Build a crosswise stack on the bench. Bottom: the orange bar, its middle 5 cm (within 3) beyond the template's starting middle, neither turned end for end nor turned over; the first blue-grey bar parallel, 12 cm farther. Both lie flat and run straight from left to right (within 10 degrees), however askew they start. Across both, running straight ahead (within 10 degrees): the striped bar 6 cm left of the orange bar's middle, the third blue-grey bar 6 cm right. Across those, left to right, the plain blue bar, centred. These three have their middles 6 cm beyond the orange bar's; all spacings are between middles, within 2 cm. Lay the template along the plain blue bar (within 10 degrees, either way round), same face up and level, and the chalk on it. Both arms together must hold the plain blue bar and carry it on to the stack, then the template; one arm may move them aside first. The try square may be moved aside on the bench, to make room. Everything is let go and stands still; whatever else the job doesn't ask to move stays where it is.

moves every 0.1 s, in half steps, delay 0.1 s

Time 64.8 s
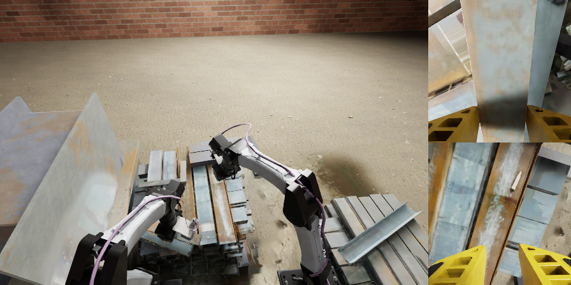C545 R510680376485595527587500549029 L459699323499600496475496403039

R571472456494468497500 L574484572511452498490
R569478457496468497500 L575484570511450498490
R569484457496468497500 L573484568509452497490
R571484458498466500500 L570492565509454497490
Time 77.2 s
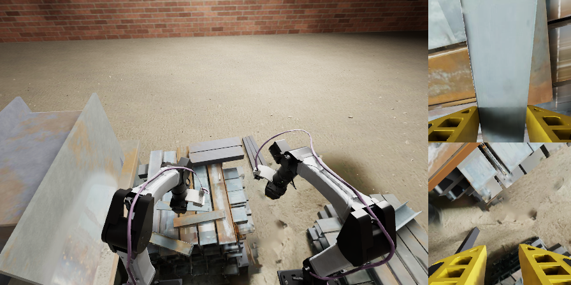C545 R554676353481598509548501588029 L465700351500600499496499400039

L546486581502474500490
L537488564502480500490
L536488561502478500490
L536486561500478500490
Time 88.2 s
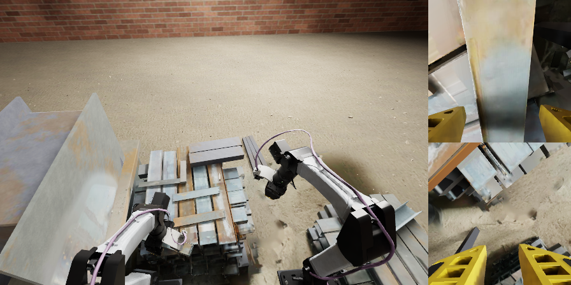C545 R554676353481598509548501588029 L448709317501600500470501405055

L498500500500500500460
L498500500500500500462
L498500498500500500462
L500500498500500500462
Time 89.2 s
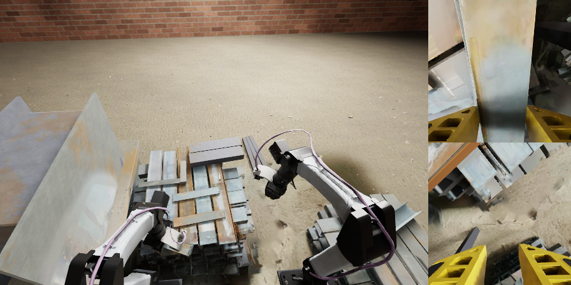C545 R554676353481598509548501588029 L448705317500600499470499405039

L513476529502458500490
L516484533500448500490
L521484540502442498490
L522482547506440499490
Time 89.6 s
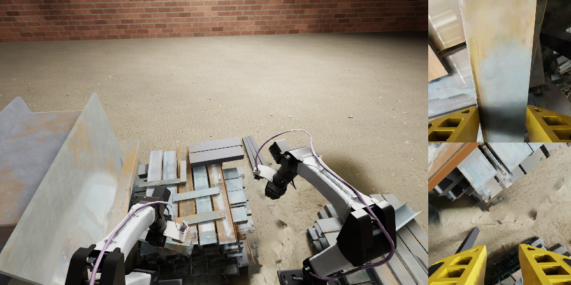C545 R554676353481598509548501588029 L449703320500600497492497400039

L524482549508438499490
L523482551508438499490
L523482553509438497490
L525482555511438498490
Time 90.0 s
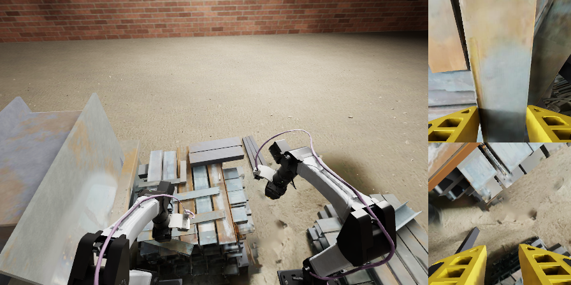C545 R554676353481598509548501588029 L451703324499600496516496401039

L525482555511438498490
L527484556511438498490
L527484556511438498490
L527484556511438498490
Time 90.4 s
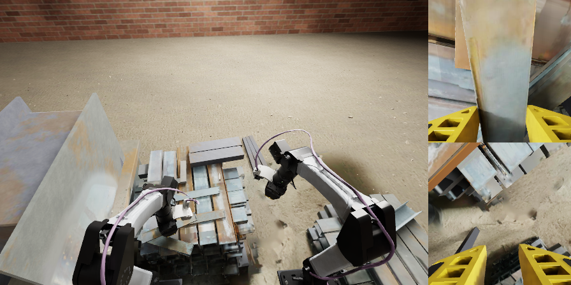C545 R554676353481598509548501588029 L453703329499600496544497410039

L527482556511438498490
L526482558509438497490
L526482558509438497490
L527484556509438497490
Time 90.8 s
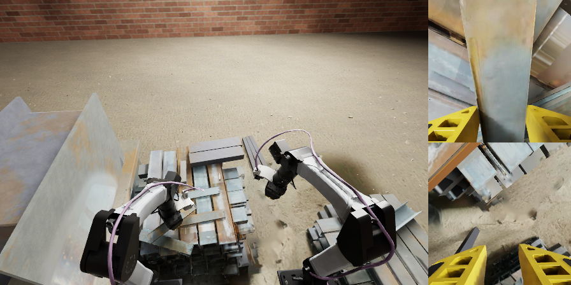C545 R554676353481598509548501588029 L455703335499600497568498426039

L527484552509438497490
L528484550509438497490
L529484552509438497490
L529482552509438497490
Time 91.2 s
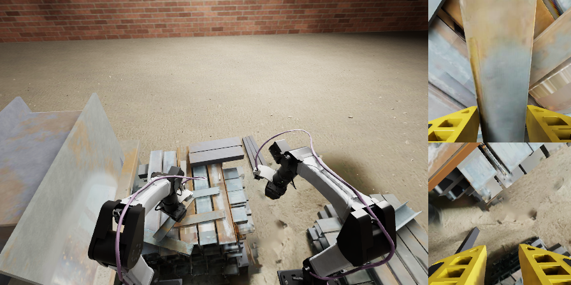C545 R554676353481598509548501588029 L457703341499600497586500449039

L529482552509438497490
L528482550507438497490
L526484547506438499490
L526484545504438499490
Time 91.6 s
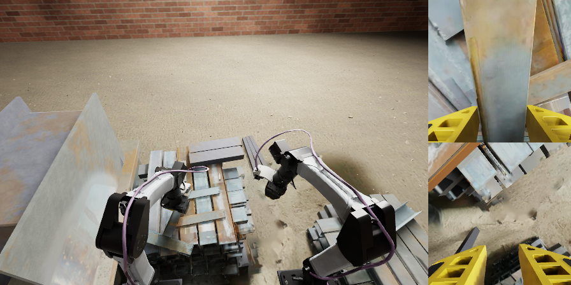C545 R554676353481598509548501588029 L460703347499600498597501475039

L527484543504438499490
L527484541504438499490
L524500535505448497490
L521514528505460497490
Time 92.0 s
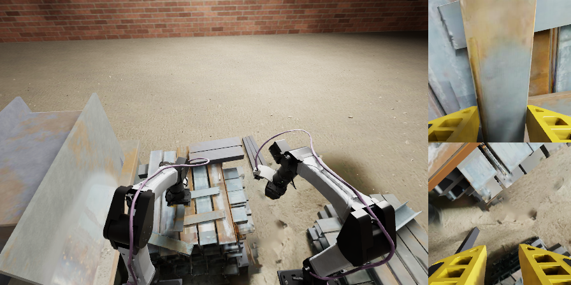C545 R554676353481598509548501588029 L462703352499600498600502503039

L517512521505474497490
L517516521507484497490
L515516517507490497490
L514520515507494497490
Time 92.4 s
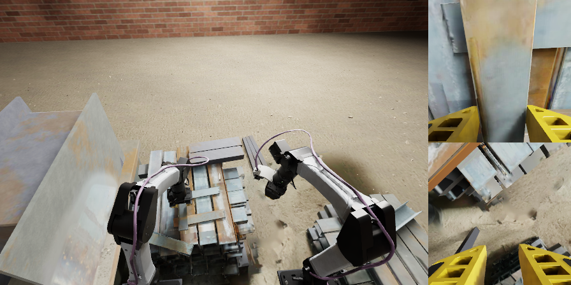C545 R554676353481598509548501588029 L463706354498600498599502516039

L514520511505496497490
L514518511
L514514513505498497490
L514514511
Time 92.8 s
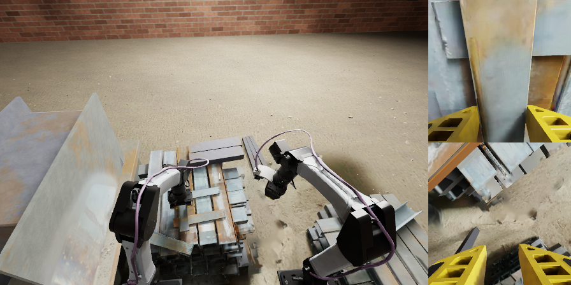C545 R554676353481598509548501588029 L463710354498600498598502518039

L514516511
L513510508
L513504508
L513500508
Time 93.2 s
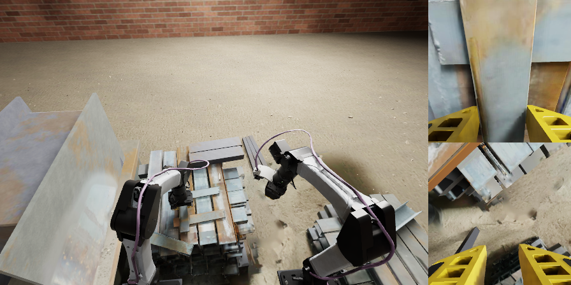C545 R554676353481598509548501588029 L463712354499600498598502518039

L513500506
L513500506
L511500506
L507498505
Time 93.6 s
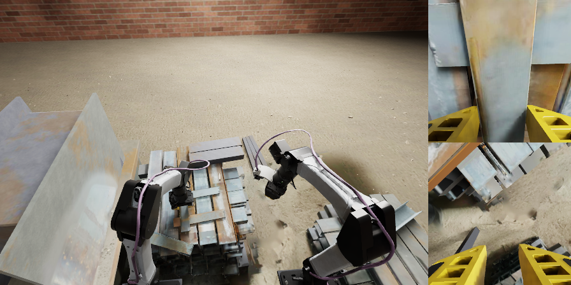C545 R554676353481598509548501588029 L464712355499600499598501518039

L503498505
L504498503
L501498504
L502498502
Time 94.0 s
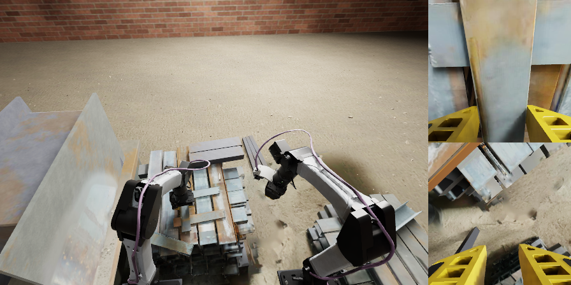C545 R554676353481598509548501588029 L464712355500600499598501519039

hold
L502498502
L502498502
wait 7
L500498502502500500521
L498498502502500500521
L498498502502500500520
hold
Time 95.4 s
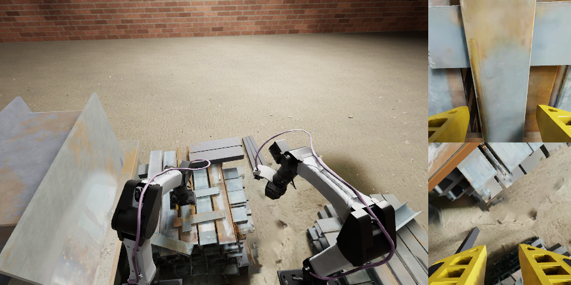C545 R554676353481598509548501588029 L465712355500600500598500518058

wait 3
L498488498
L498476498
L499446496
L499418496
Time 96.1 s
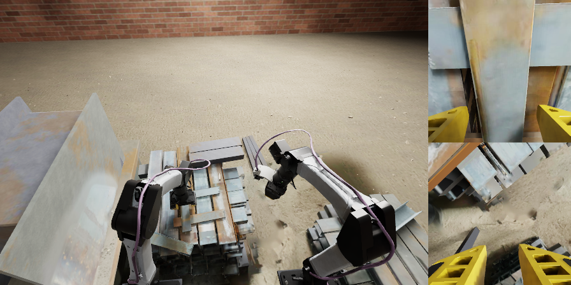C545 R554676353481598509548501588029 L465711356500600500598500518059

L493416482500488500500
L486432463498478502500
L476464439494462501500
L472486428492452501500
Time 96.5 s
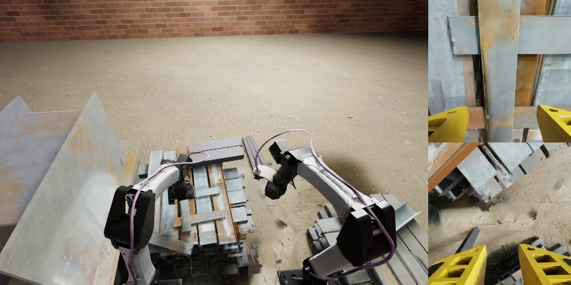C545 R554676353481598509548501588029 L464699355501600504597498525059

L470502419490446500500
L467504425492442501500
L468502431494440501500
L469502434496440501500
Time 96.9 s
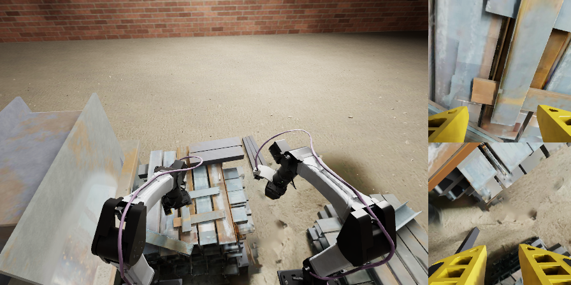C545 R554676353481598509548501588029 L461699345501600501589499545059

L469502434496440501505
L470502432496440501505
L469502434496440501500
L470504432496440501500
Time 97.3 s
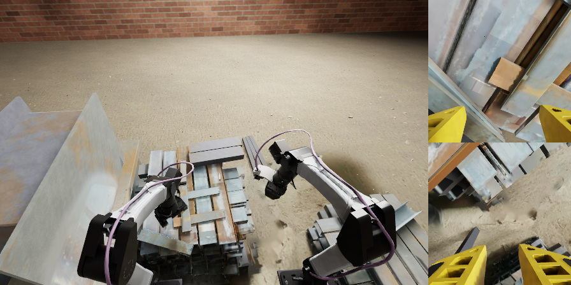C545 R554676353481598509548501588029 L457698336501600502574498568064

L468506431494440501500
L470506432494444501500
L475506445494456501500
L481506450492462501500
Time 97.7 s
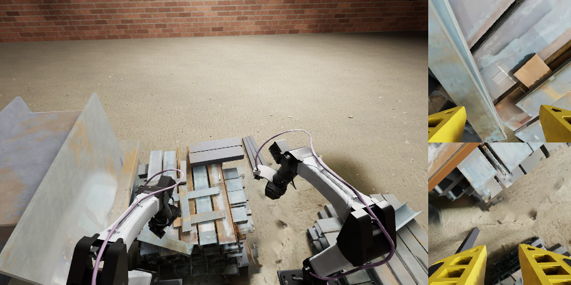C545 R554676353481598509548501588029 L453698327501600503551497586064

L481508456492468501500
L483508456490470500500
L485508457492474501500
L487506459492476501500
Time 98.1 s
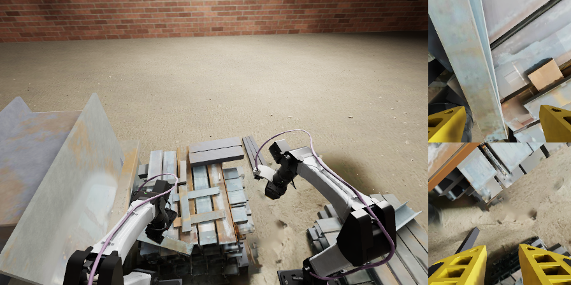C545 R554676353481598509548501588029 L451698324501600504540496592064

L488508465491482503500
L488508465489484502500
L488508465489482502500
L486508463489482502500
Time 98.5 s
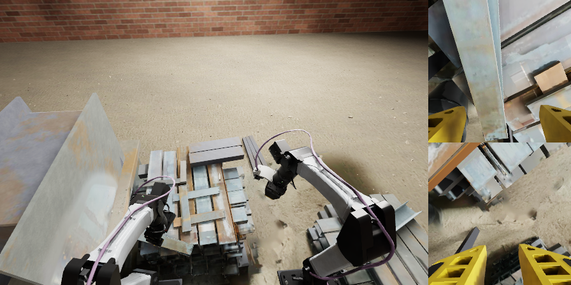C545 R554676353481598509548501588029 L450698322501600504534496594064

L490508468491486503500
L491508472491490503500
L492508476491494503500
L492508478491496503500
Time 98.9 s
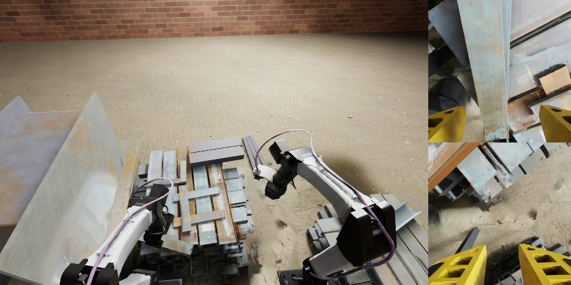C545 R554676353481598509548501588029 L450698320501600503529496596064

L492508478491496503500
L492508478491496503500
L493506481492496501500
L494504487
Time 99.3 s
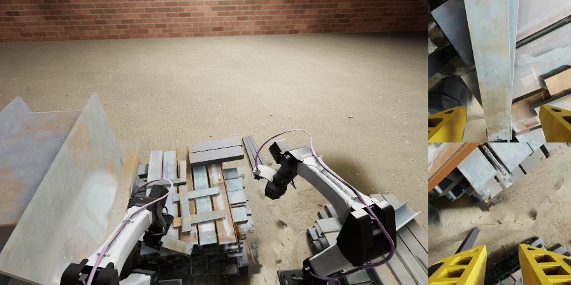C545 R554676353481598509548501588029 L449698319501600501528499596064

L497502493
hold
hold
hold
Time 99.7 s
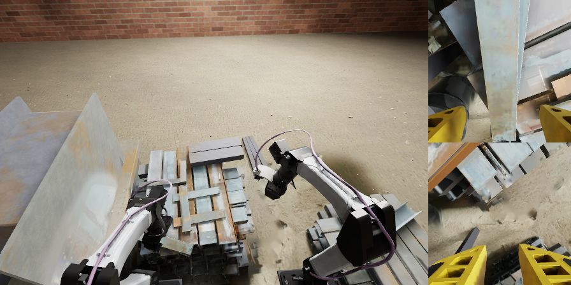C545 R554676353481598509548501588029 L449699317500600499527501596064

hold
L502518500
L502534498500498500500
L504542501
L506538511504496501500
L507532518506496499500
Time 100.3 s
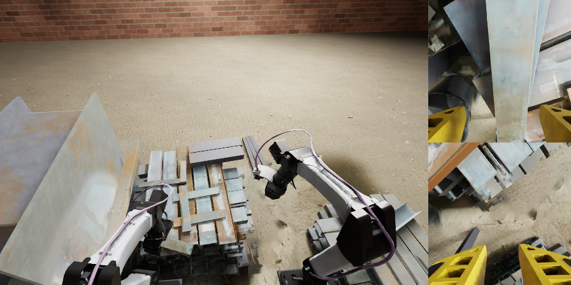C545 R554676353481598509548501588029 L448703315500600497526503597064

L507528518506498499500
L505518517506500499500
L505516515
L505518515
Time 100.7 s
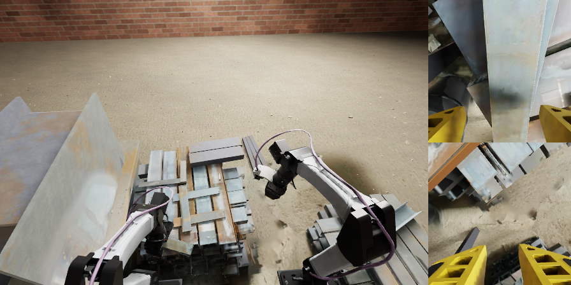C545 R554676353481598509548501588029 L448707315500600498524502597064

L504522511
L504524509
L504516511
L504510513
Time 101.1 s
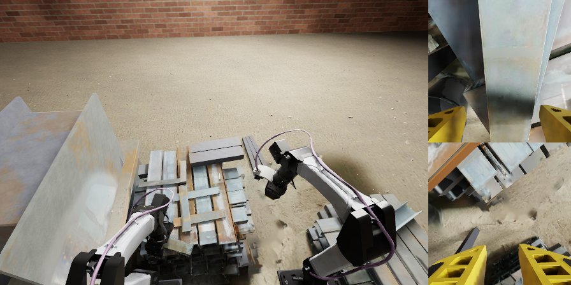C545 R554676353481598509548501588029 L448710315500600498524502597064

L506504513
L504504511
L504504509
L504504509
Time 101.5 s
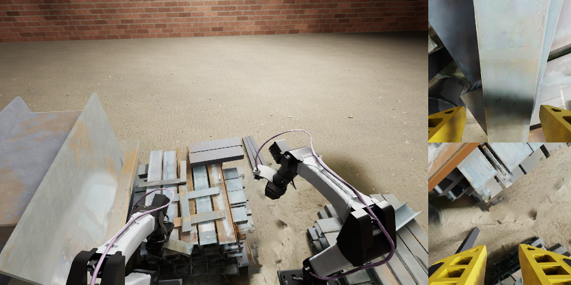C545 R554676353481598509548501588029 L448710316500600499524501597064

L505502507
L503500507
L501500504
hold
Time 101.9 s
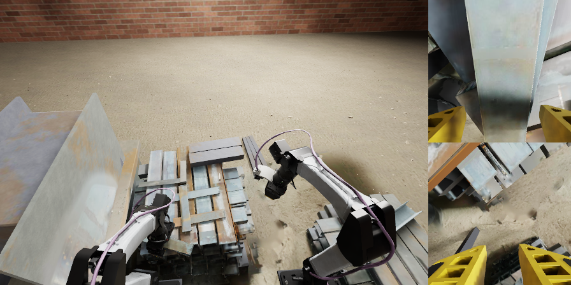C545 R554676353481598509548501588029 L449711317500600499525500597064

hold
hold
hold
L500498500500500500460
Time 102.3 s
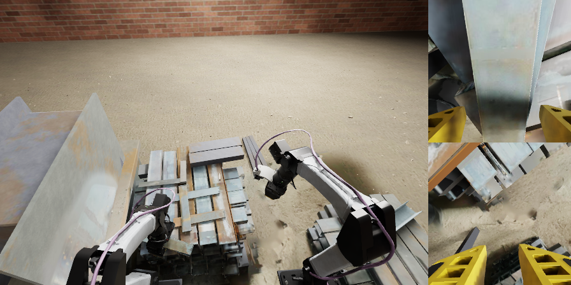C545 R554676353481598509548501588029 L449711317500600500525500597064

L500498500500500500460
L500498500500500500460
L500498500500500500463
L500498500500500500462
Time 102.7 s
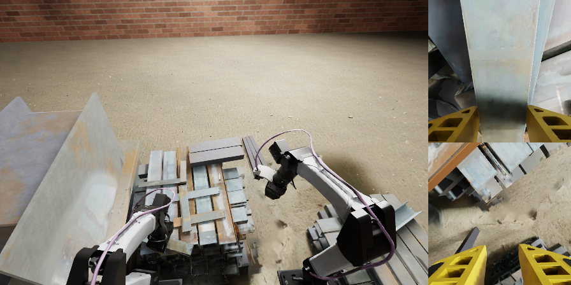C545 R554676353481598509548501588029 L449711317501600500525500597039

L500500500500500502462
L500486500
L500474500
L502452502
L503432509502502500490
